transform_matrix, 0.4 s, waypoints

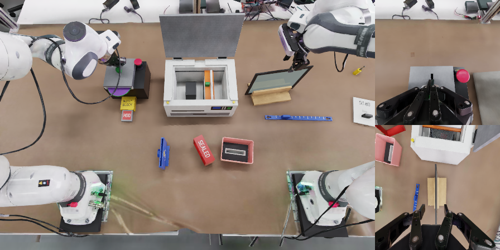R 490 -382 244, -3 -1 -100, 99 14 -3, 55. L 565 387 153, 34 -1 -94, -3 -100 0, 1. Camera -14 35 938, 32 2 -95, 0 -100 -2
right matrix: -0.138 0.990 -0.026 0.490 0.990 0.138 -0.006 -0.382 -0.002 -0.026 -1.000 0.244; gripper: 0.055
left matrix: 0.940 -0.026 0.339 0.565 -0.026 -1.000 -0.005 0.387 0.339 -0.004 -0.941 0.153; gripper: 0.001

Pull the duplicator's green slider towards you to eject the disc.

left matrix: 0.942 -0.020 0.335 0.554 -0.020 -1.000 -0.001 0.388 0.335 -0.006 -0.942 0.159; gripper: 0.000
